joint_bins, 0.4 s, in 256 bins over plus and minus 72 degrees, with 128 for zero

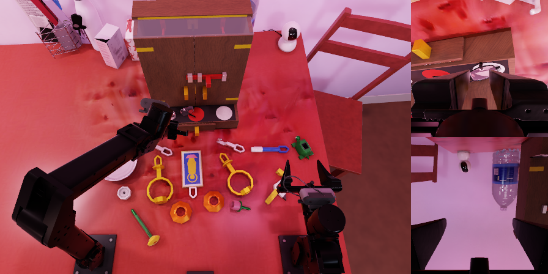R joints 0 3 0 -1 0 1, 243 -301 158, 100 2 -7, -2 100 2, 88. L joints -31 100 65 -17 -12 -16, 400 110 93, 62 -12 -77, 19 98 0, 27. Camera -5 -4 861, 43 -2 -90, 0 -100 2

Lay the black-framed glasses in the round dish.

128 128 128 128 128 128 255 129 132 128 133 128 128 77
